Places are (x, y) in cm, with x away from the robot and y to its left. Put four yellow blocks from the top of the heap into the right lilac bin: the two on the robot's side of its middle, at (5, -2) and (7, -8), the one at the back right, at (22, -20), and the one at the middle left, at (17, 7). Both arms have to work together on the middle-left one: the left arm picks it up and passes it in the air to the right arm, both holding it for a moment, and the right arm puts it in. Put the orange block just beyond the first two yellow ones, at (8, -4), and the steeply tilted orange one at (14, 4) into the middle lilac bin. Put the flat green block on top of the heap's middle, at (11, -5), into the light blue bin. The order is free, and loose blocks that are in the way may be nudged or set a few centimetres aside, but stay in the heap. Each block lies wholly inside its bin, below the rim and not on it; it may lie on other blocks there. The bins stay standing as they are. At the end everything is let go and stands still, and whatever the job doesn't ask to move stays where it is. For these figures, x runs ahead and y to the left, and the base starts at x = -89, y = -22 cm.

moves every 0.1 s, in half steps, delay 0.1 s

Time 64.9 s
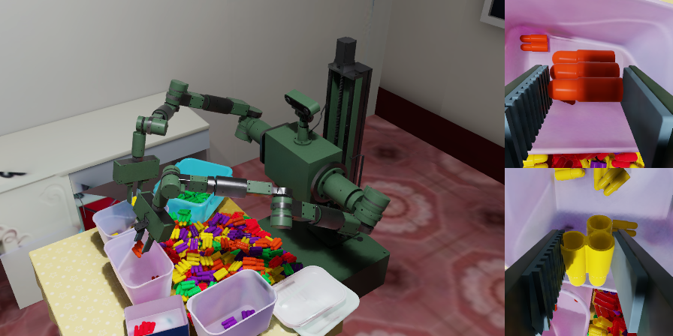C535 R396783604484597481574525562028e423733696 L413783547460591495439477576043e524735547 E500515

L494524498498502499490
L494524501
L496526499
L494526498
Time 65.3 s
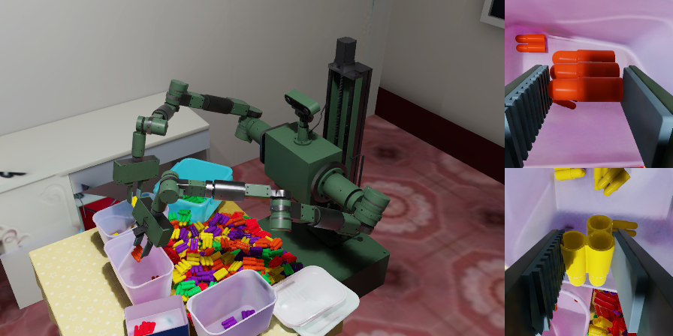C535 R396783604484597481574525562028e423733696 L412789547460592495440478577043e523737547 E500515

L494526498500502500490
L496520499
L496520499
L494524501
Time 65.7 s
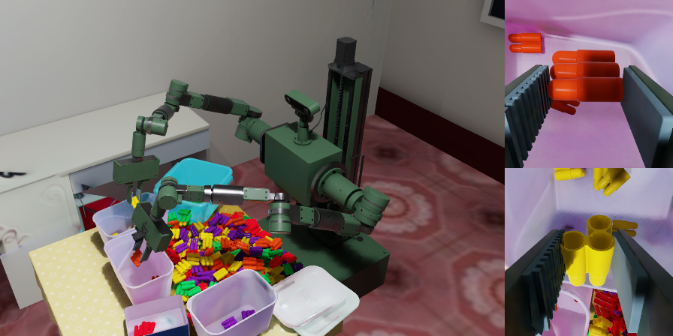C535 R396783604484597481574525562028e423733696 L411794547460592495440478577043e522739546 E500515

L494528501498502499490
L494526498
L496520499
R497506498 L494520501
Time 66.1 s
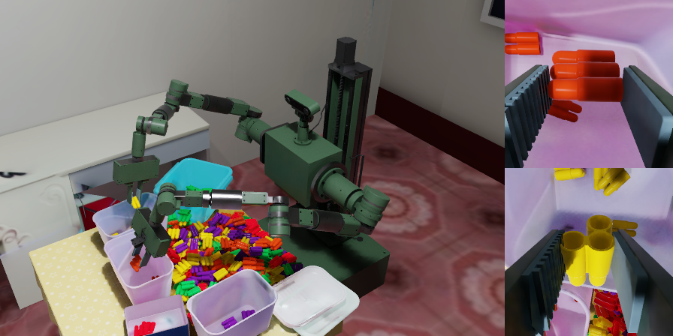C535 R396783604484597481574525562028e423733696 L410799546460592495441479578043e521741545 E500515

R494514498501500503490 L494524501499502502490
R492520497 L496528499
R493518496502500501490 L496528499
R497514498 L496520499
